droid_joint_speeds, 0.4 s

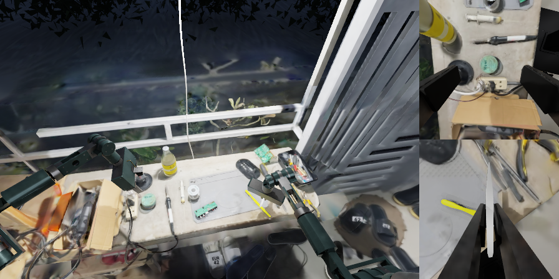R joints -76 94 78 -69 -15 69 46, 581 -258 73, 30 -18 -94, -51 -86 0, 9. L joints -118 -68 136 -81 -45 76 42, 589 307 188, 6 -26 -96, -98 -22 0, 80. Torso joints 168. Base. Camera 107 1 935, 71 0 -71, 0 -100 0

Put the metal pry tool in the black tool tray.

[0.00, -0.03, -0.05, -0.01, 0.04, 0.02, 0.02, 0.97, 0.00, 0.00, 0.00, 0.00, 0.00, 0.00, 0.00, 0.01, 0.000, 0.000, 0.000, 0.000]
